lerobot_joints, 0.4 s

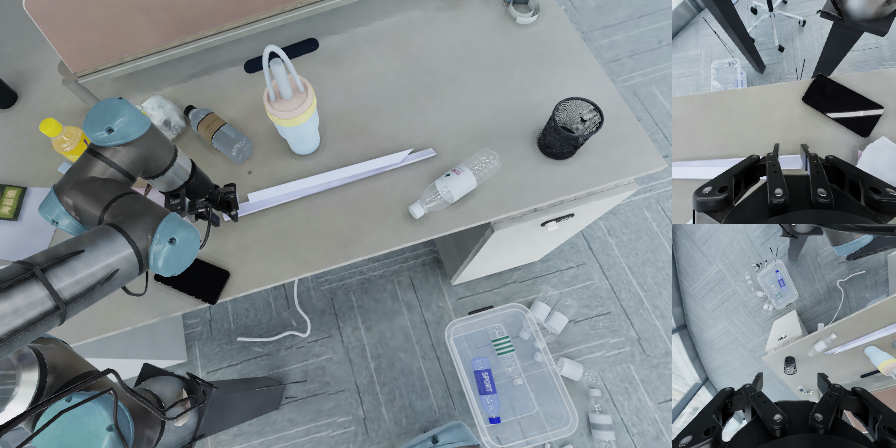R joints 45 -128 109 -94 -70 -41, 371 -358 434, 50 -1 -87, -1 100 -2, 88. L joints 76 -91 131 -130 -99 -39, 400 302 73, -5 -15 -99, -44 89 -11, 37. Camera 215 -89 788, 30 21 -93, 28 -95 -13
{"right_j1.pos": 45.4, "right_j2.pos": -127.6, "right_j3.pos": 109.3, "right_j4.pos": -94.4, "right_j5.pos": -70.5, "right_j6.pos": -41.1, "right_grip.pos": 100, "left_j1.pos": 76.4, "left_j2.pos": -90.7, "left_j3.pos": 131.2, "left_j4.pos": -129.6, "left_j5.pos": -98.9, "left_j6.pos": -39.5, "left_grip.pos": 42}

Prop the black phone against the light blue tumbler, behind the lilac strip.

{"right_j1.pos": 45.4, "right_j2.pos": -127.6, "right_j3.pos": 109.3, "right_j4.pos": -94.4, "right_j5.pos": -70.5, "right_j6.pos": -41.1, "right_grip.pos": 100, "left_j1.pos": 85.2, "left_j2.pos": -99.4, "left_j3.pos": 141.9, "left_j4.pos": -131.3, "left_j5.pos": -102.9, "left_j6.pos": -69.3, "left_grip.pos": 42}
